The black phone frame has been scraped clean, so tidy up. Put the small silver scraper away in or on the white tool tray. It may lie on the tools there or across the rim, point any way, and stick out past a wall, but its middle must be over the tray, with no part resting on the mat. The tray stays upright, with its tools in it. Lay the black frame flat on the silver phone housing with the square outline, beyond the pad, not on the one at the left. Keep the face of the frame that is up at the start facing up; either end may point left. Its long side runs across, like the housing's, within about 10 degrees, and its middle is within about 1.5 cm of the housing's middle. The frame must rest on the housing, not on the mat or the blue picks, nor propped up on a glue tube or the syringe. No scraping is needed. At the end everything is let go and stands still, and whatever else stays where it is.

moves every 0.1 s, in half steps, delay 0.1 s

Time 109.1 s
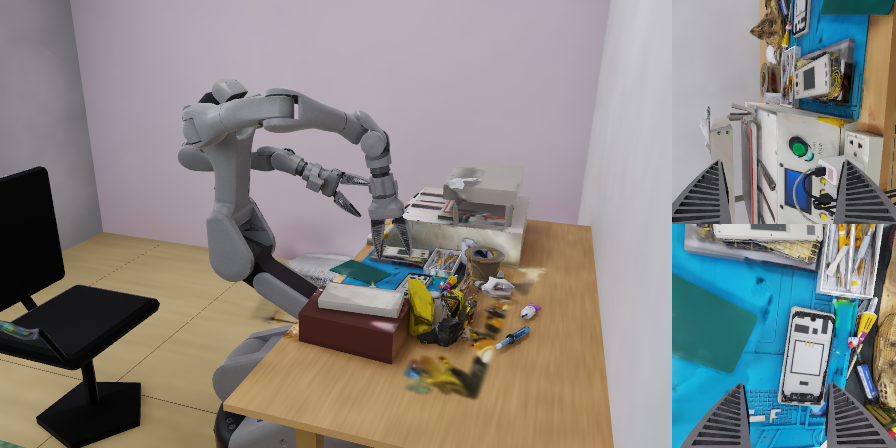C520 R542670658522597492593477470083e463568622 L526656752589534470469594514119e367621791

hold
hold
hold
hold
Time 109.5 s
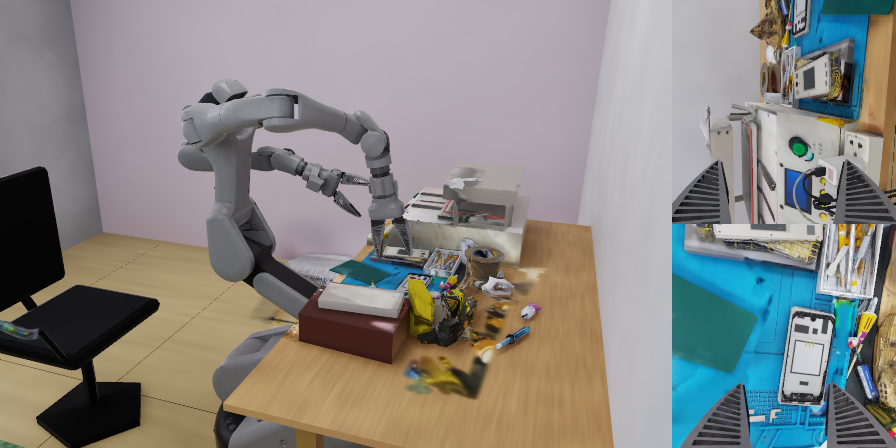C520 R542670658522597492593477470083e463568622 L526656752589534470469594514119e367621791

done
